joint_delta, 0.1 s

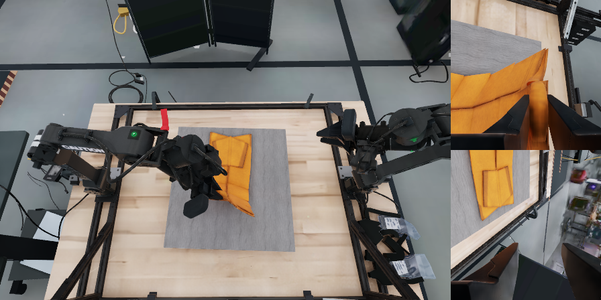R joints 10 47 73 -62 25 -82, 35 -235 364, 29 80 -53, 2 55 84, 33. L joints -8 91 94 -48 11 -20, -97 35 304, -29 -66 -70, -93 1 37, 12. Camera -258 13 926, 42 0 -91, -1 -100 -1

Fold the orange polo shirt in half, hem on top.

R494517506495492497501 L570499515482566534488
